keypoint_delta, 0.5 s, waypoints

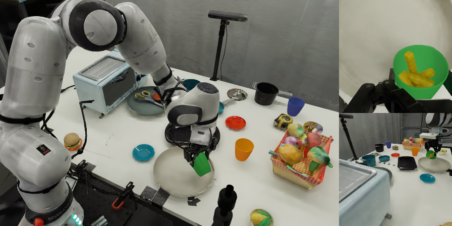R 117 809 667, -1 100 -3, 86 2 52, 67. Camera 891, 0 64 76, 100 0 0

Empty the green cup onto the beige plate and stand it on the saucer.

R455516539583484448515480407
